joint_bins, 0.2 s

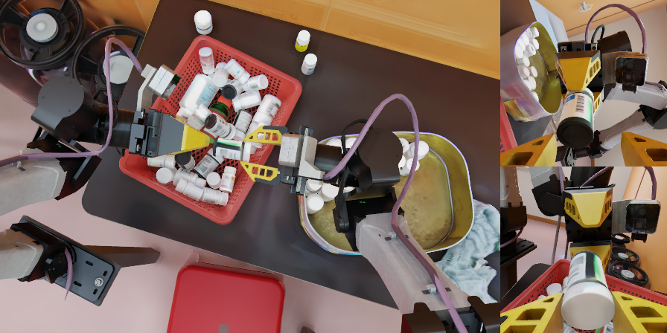R joints 33 119 64 52 -74 -16, 298 68 183, -29 96 -1, 93 29 23, 30. L joints -3 82 21 58 70 -74, 279 141 195, 31 -95 -1, -24 -9 97, 44. Camera 164 8 768, 19 8 -98, 44 -90 1

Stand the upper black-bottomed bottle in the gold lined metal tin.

118 114 136 45 123 65 65 134 113 152 37 135 194 119
